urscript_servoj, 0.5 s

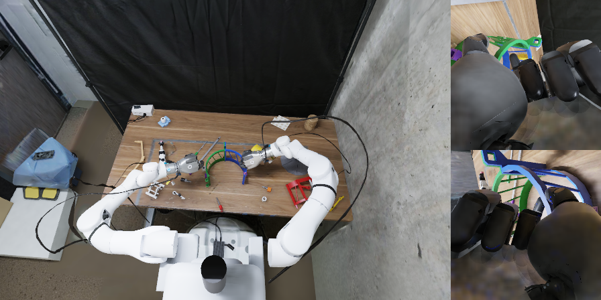R joints 44 -39 -140 -74 -85 2 -59, 559 -94 129, 66 42 -62, 48 -87 -7, 6, tips -65 -155 226, -65 -167 226, -31 -138 134, -12 -143 127, 7 -146 125. L joints 41 80 34 -116 86 -19 30, 503 175 178, 75 -5 -66, 22 -92 32, 40, tips -55 146 221, -54 196 221, -18 147 127, 0 153 117, 17 159 112. Camera -125 -11 1378, 51 2 -86, 5 -100 1
servoj([0.7731, -0.6808, -2.4383, -1.2970, -1.4837, 0.0342, -1.0356]) # right
rq_move(239) # right
set_thumb([-0.065, -0.155, 0.226]) # right
set_index([-0.065, -0.167, 0.226]) # right
set_middle([-0.031, -0.138, 0.134]) # right
set_ring([-0.012, -0.143, 0.127]) # right
set_little([0.007, -0.146, 0.125]) # right
servoj([0.7136, 1.3939, 0.5900, -2.0162, 1.4963, -0.3326, 0.5264]) # left
rq_move(147) # left
set_thumb([-0.055, 0.146, 0.221]) # left
set_index([-0.054, 0.196, 0.221]) # left
set_middle([-0.018, 0.147, 0.127]) # left
set_ring([0.000, 0.153, 0.117]) # left
set_little([0.017, 0.159, 0.112]) # left

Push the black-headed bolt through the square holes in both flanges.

rq_move(255) # right
servoj([0.8885, 1.4239, 0.4299, -1.9768, 1.1453, -0.3846, 0.3787]) # left
rq_move(138) # left
